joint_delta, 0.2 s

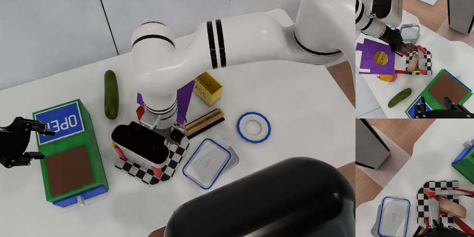R joints 94 99 -146 -62 -88 -79 119, 317 2 157, 0 -1 -100, 76 66 -1, 4. L joints -36 -69 87 80 90 99 -62, 359 239 266, 11 -44 -89, -60 68 -41, 46. Camera 99 56 767, 38 -15 -91, -36 -93 0

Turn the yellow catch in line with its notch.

R478532477513474535500496 L500500500500500500500501
